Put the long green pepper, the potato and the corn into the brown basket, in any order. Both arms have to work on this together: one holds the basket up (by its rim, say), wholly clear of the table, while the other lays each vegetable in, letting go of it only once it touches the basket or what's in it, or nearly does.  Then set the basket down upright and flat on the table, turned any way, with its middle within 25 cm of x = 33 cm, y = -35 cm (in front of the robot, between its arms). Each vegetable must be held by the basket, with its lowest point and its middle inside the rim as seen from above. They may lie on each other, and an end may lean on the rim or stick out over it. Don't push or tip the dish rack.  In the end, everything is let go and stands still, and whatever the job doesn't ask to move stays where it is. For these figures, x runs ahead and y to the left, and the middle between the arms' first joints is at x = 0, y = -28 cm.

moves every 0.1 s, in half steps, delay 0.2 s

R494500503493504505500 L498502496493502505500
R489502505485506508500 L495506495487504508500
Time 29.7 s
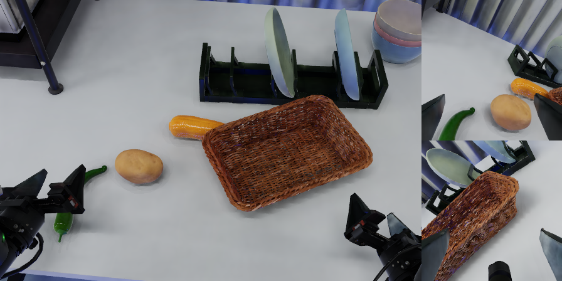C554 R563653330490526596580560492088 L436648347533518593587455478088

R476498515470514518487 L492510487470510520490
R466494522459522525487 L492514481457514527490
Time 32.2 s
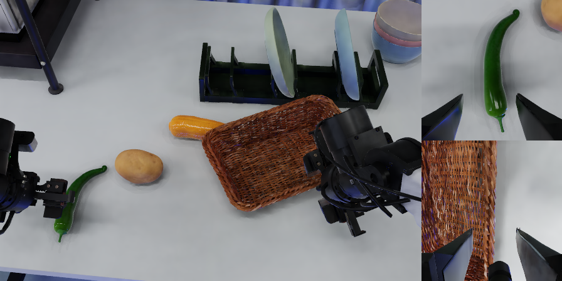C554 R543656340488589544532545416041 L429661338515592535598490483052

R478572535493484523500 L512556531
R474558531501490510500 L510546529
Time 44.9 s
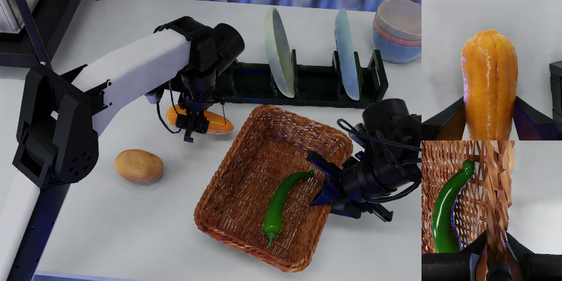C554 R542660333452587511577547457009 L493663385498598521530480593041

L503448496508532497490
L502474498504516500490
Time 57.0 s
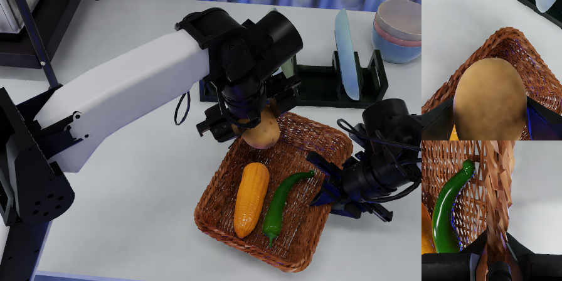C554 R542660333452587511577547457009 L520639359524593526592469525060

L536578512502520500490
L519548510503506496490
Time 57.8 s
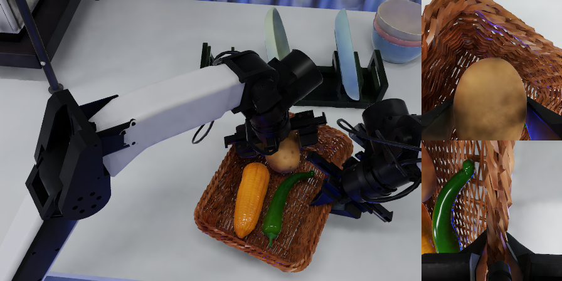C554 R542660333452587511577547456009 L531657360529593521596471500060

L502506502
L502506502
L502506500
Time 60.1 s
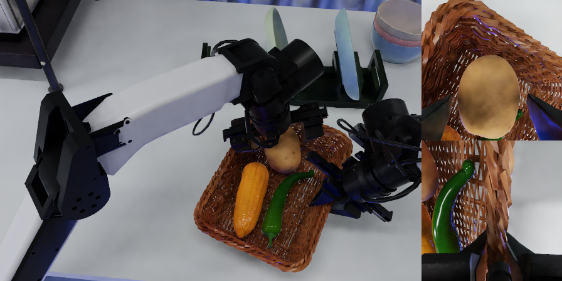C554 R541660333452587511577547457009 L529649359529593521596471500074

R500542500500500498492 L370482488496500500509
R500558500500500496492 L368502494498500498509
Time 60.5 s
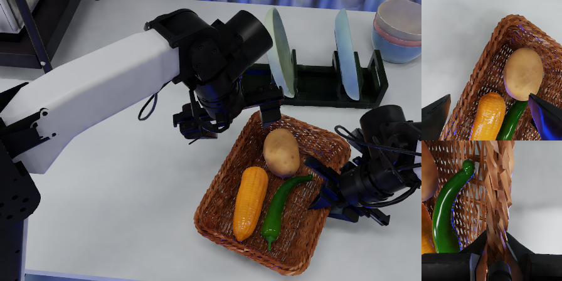C554 R541663333452587511577547457009 L511638357527594521596472502077

R502518504 L417502498502504496500
R502510502 L447500498
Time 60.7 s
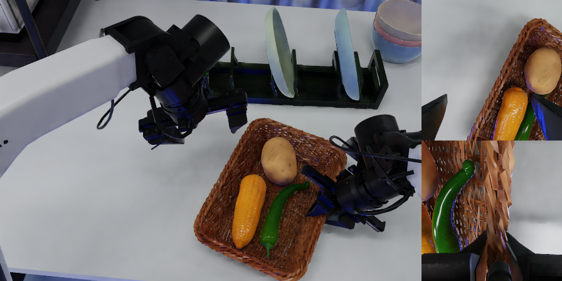C554 R541669333453588510577547457009 L494640356527594520596472503085

R504506500 L479500496
R504506500 L494498499
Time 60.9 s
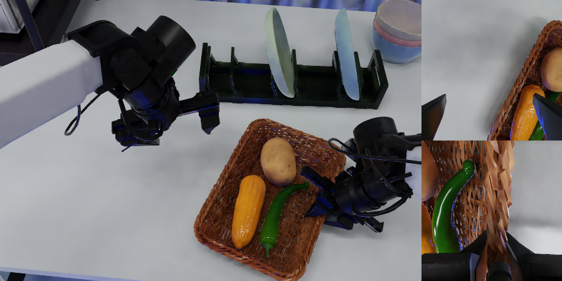C554 R541670333453587511577547458009 L486640356527594521596472502086

R504506500 L504496500
R504506500 L504496500
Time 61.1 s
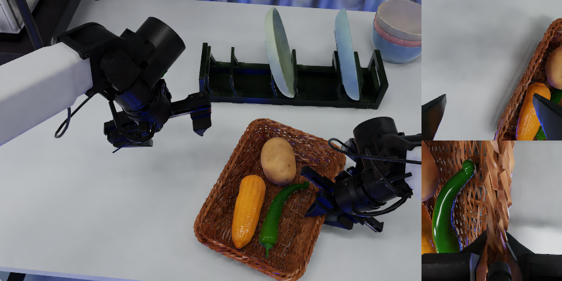C554 R541670333453587511577547458009 L484641355528594520596472501086

R502506498 L504496500
R502504498 L504496500
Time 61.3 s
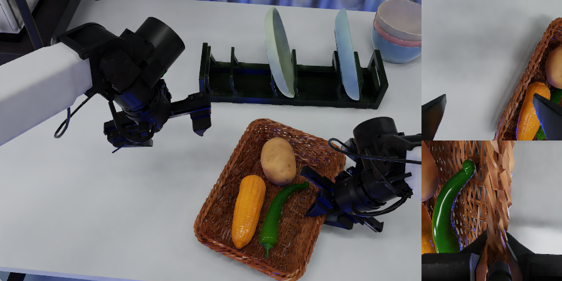C554 R541670333453588511577547458009 L484641355528594520596471501086

L504498500
hold
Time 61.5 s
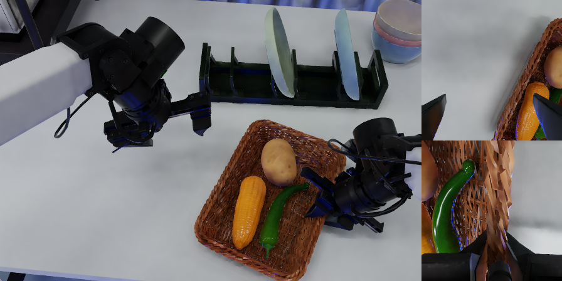C554 R541671333453588511578546457009 L484640355528594520596471501086

hold
hold
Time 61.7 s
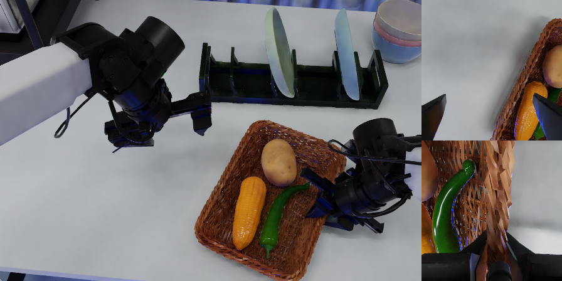C554 R541671333454588511578546457009 L485640355529594520596470501086

hold
R500500500500500498520
R500500500500500498520
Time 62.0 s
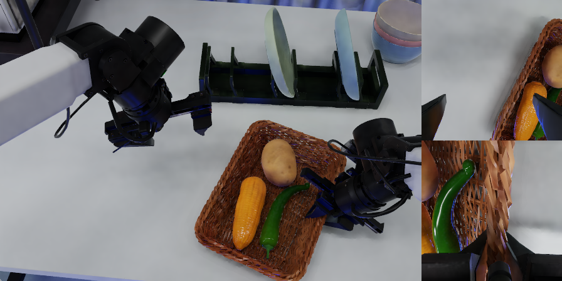C554 R541671333454588511578546457009 L485640355529594520595470501086

R502500500500500498515
R506502497
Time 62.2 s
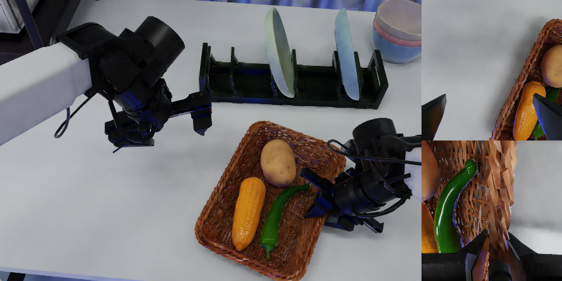C554 R541671333454588511578546458012 L485640355529594520595470501086

R506504497
R506504497
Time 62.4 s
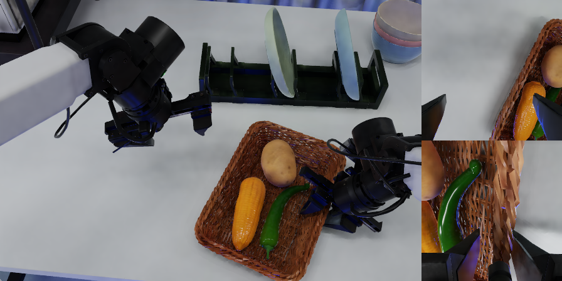C554 R541670333453587511578547458027 L485640355529594520595470501086

R504502498
R510488497
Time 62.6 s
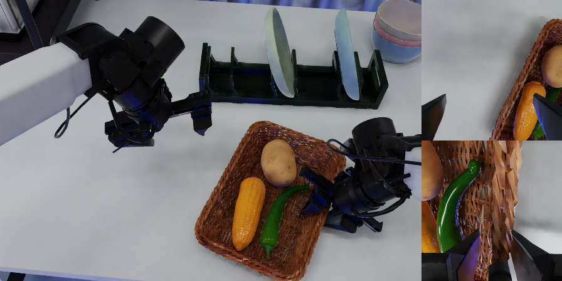C554 R541671333453588511578547458027 L485640355529594520595470501086

R516472496
R537440489500500500506
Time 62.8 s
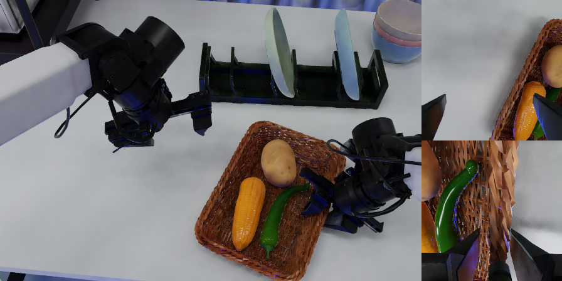C554 R541670333454588511578546458027 L485640355529594520595470501086

R552418480498498500506
R564412466498496502540
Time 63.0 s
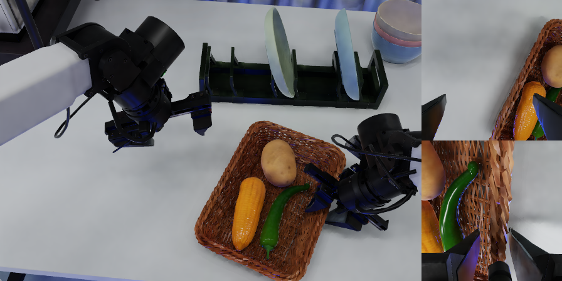C554 R544667333455588512578546456028 L485640355529594520595470501086

R567418454496496502540
R551444456496496502540
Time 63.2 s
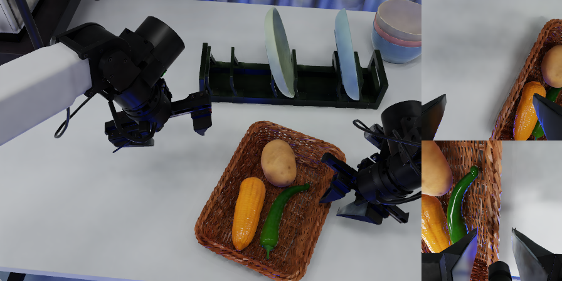C554 R550658332455588513577546456039 L485640355529594520595470501086

R534466466496494502522
R514488480498496502510
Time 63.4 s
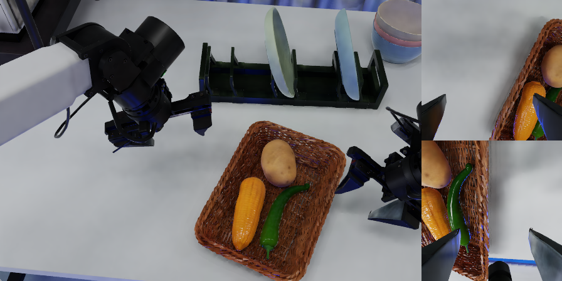C554 R556651329455589512577545456072 L485640355529594520595470501086

R503494492
R498498498
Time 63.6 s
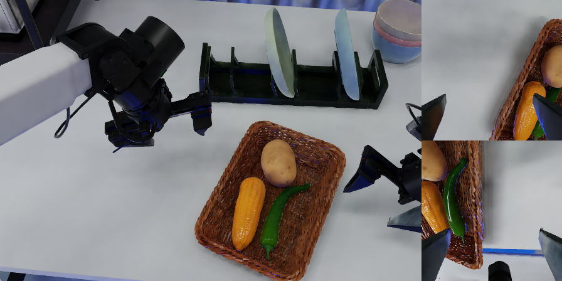C554 R559648326455589511578545456087 L485640355529594520595470501086

hold
hold
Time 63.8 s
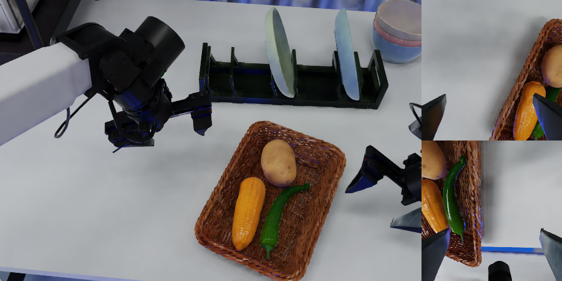C554 R560648325455589511578545456088 L485640355529594520595470501086

hold
hold
hold
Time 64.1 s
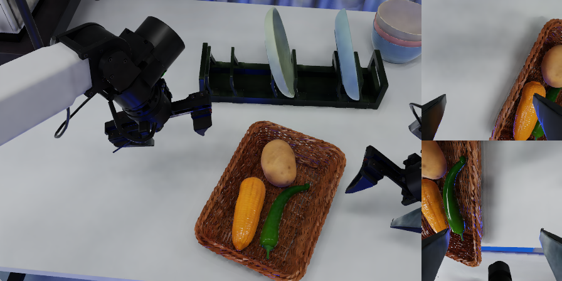C554 R560648325455589511578545456088 L485640355529594520595470501086

hold
hold
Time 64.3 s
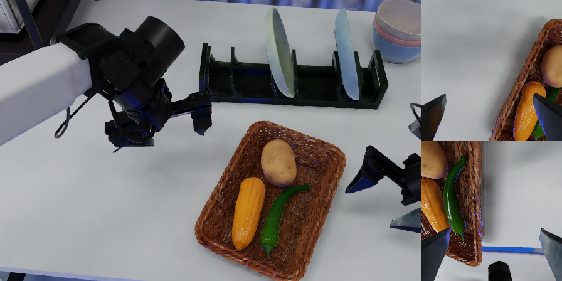C554 R559648325454588511578546457088 L485640355529594520595470501086

hold
hold
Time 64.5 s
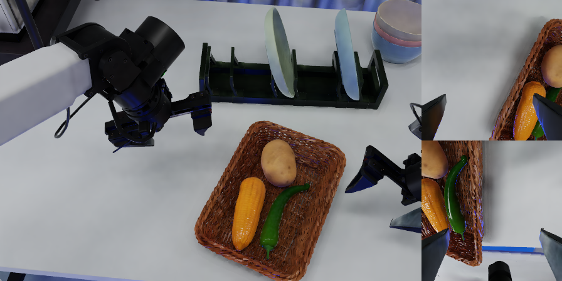C554 R559648325454588511578546457088 L485640355529594520595470501086

hold
hold
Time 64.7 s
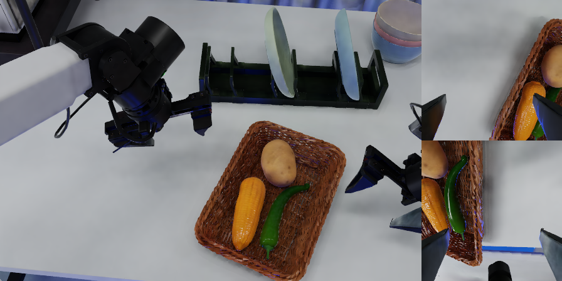C554 R559648325454588511578546457088 L485640355529594520595470501086

hold
hold
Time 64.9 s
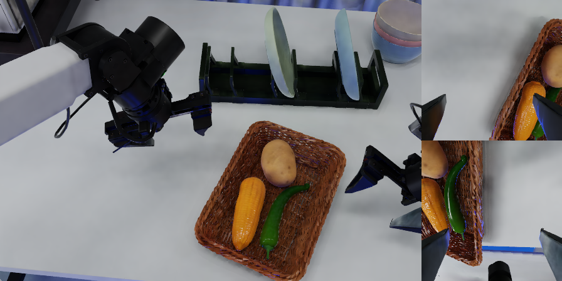C554 R559648325454588511578546457088 L485640355529594520595470501086

hold
hold
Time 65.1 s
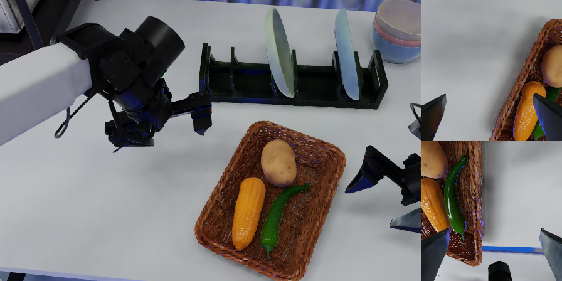C554 R559648325454588511578546457088 L485640355529594520595470501086

done
